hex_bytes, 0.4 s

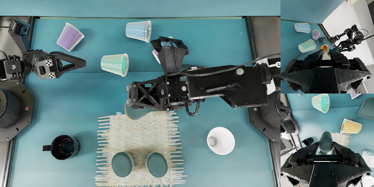R 15 504 125, -38 92 10, 92 38 5, 56. L -163 498 236, 97 16 21, 25 -80 -55, 24. Camera 677, 0 96 28, 100 0 0

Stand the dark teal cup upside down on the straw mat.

58194C90F4B683E6932DF80A9158D291881334F9C2
